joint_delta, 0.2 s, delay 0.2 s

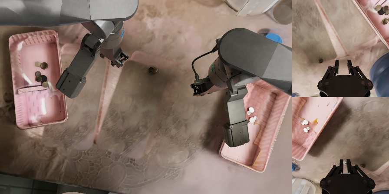R joints 105 39 -119 -111 -19 -43 58, 340 -140 97, 1 -1 -100, -43 90 -1, 10. L joints -105 28 119 -99 15 -46 -58, 377 93 97, 1 1 -100, 45 89 1, 24. Camera 145 25 847, 20 -4 -98, 16 -98 8

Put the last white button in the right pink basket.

R503759491400374364482496 L555355440618875278817499
